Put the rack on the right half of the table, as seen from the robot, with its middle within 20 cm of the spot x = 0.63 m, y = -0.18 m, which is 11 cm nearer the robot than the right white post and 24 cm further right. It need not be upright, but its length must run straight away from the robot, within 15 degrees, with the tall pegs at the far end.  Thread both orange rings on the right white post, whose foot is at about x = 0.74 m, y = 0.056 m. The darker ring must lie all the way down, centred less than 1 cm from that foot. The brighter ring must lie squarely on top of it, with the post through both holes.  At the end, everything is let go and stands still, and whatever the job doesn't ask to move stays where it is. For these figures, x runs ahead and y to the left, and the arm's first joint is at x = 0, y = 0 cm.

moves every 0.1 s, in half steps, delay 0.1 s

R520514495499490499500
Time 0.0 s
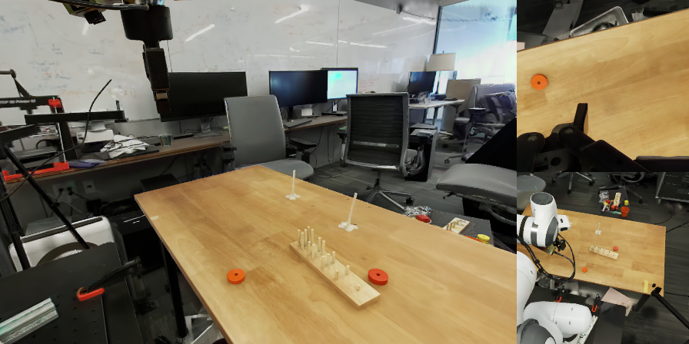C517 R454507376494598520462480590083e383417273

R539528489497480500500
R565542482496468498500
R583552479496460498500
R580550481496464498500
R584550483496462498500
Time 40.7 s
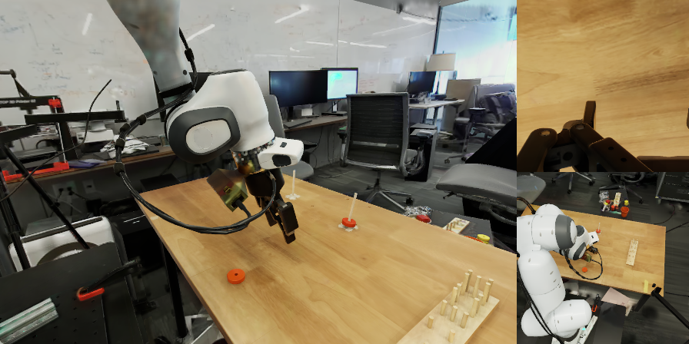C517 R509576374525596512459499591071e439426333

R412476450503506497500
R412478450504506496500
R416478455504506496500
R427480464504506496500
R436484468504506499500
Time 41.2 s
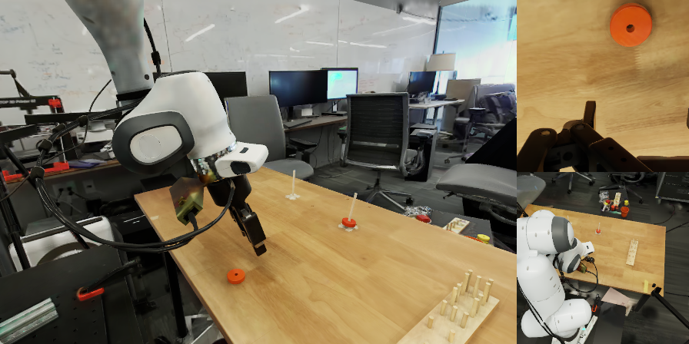C517 R494576364528595511461501592071e434422329

R449486476504506499500
R456488481504506499500
R464488484504504499500
R475488490504504499500
R483492493504504499500
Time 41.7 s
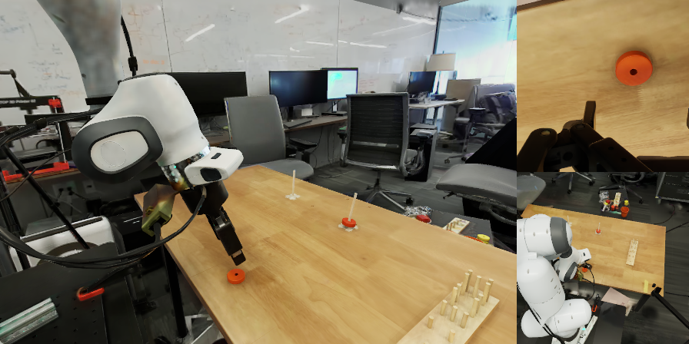C517 R485576359530595511462501593071e432420328

R490496498506504500500
R492502500506504500500
R493508501
R494512500503504500500
R494512503
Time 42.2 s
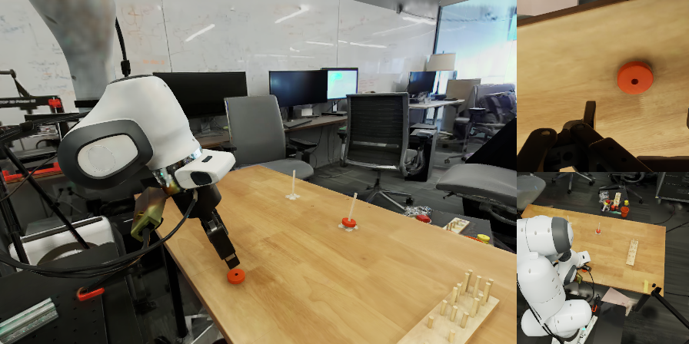C517 R483577357531594512463501593071e433421328

R496510504
R498506507
R501504507
R501502507
R501500507
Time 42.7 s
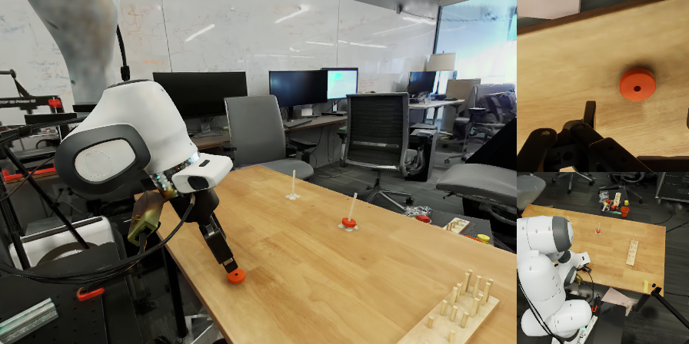C517 R482578357531594511464501593071e434422329

R502500509
R500500508
R500500508
R500500508
R501500507
R501500507
R501500507
R503500506
R503500506
R503500506
R503500506
R503500506
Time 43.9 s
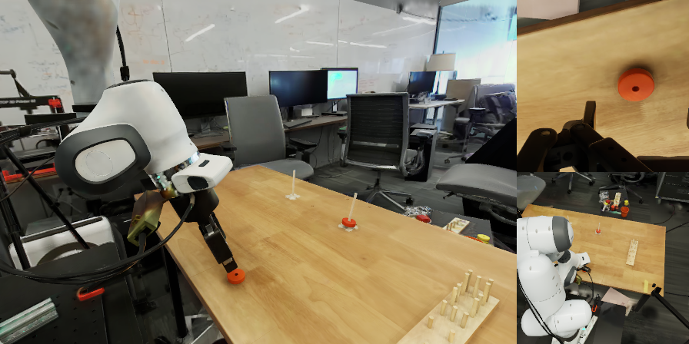C517 R482578357531594511464501593071e434422330

R504500504
R504500502
R504500502
hold
hold
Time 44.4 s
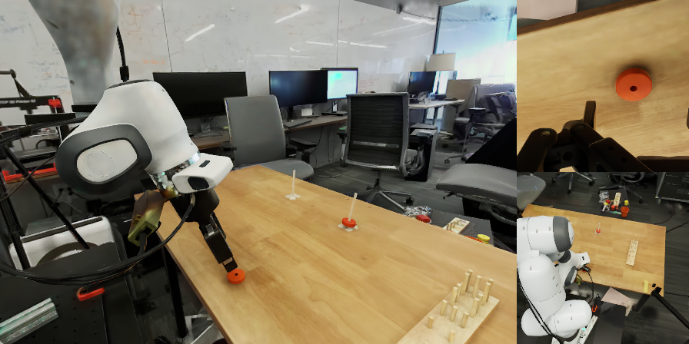C517 R482578358531594512465500594071e435422329

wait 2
R506516503500500500484
R507532505500500500484
R507534502500500500487
R507540502
R504540504
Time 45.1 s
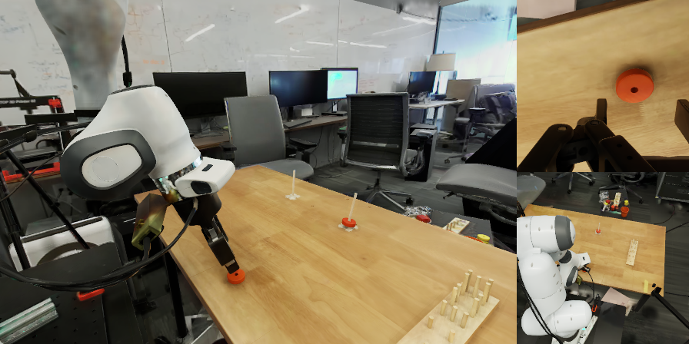C517 R483580358531594512464499593055e437424331

R503534506
R503530506
R503526506
R503522506
R503520506
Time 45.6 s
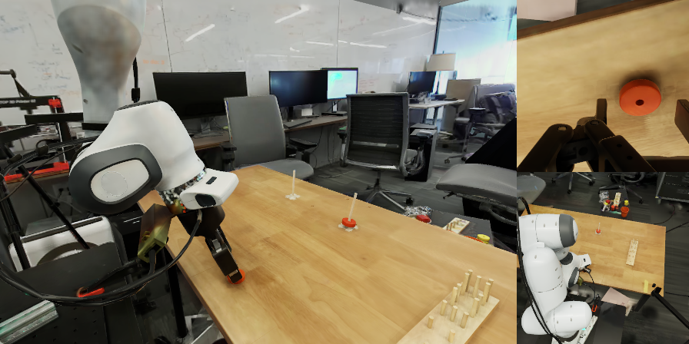C517 R484585358531594512465500593055e442428335

R500520506
R500518506
R500516506
R498512504
R498508504
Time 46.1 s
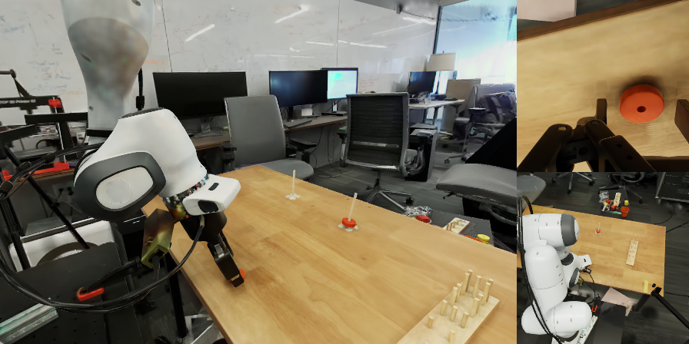C517 R485588358531594512465500594055e444431337

R497506503
R497504503
R497502503
R497502503
R497502503
R497502503
R497502503
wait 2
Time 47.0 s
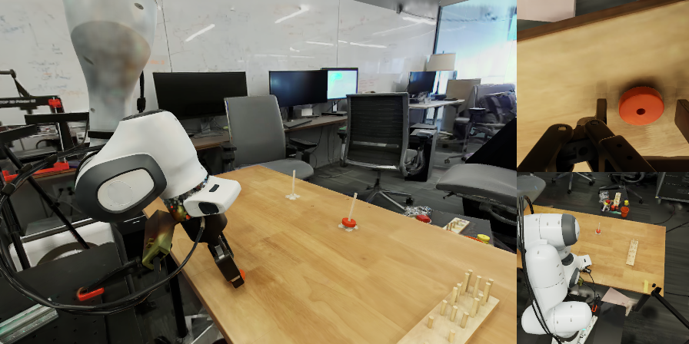C517 R485589359531594512465500594055e445432338

hold
R500500500500500500460
R500500500500500500460
R500500500500500500460
R500500500500500500460
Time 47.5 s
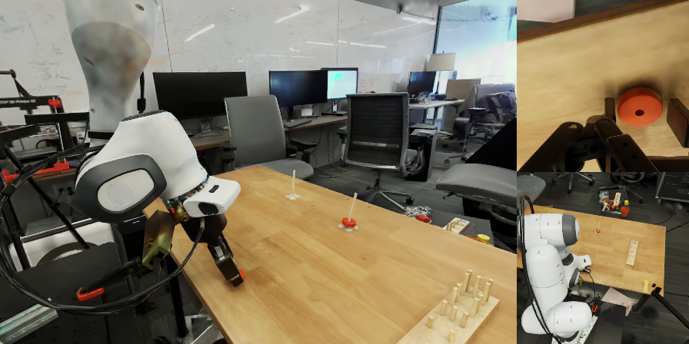C517 R485589359531594512465499593039e445432338

R500500500500500500464
R500500500499500499464
R500476500499500499464
R500452500
R512416508500498497490
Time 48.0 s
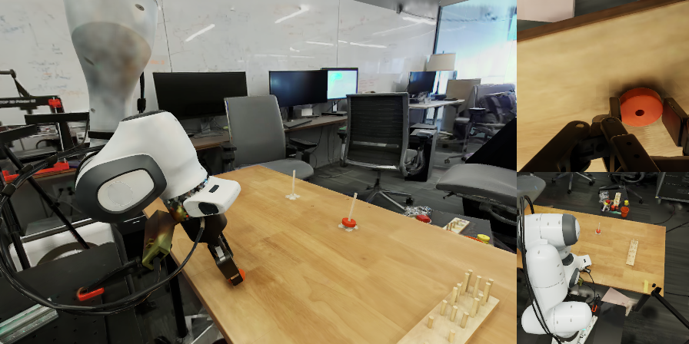C517 R485589359531594513465499594036e444431337

R522382512503496497490
R545374526503494497490
R562374539504494499490
R568402546506492500490
R570432553504492502490
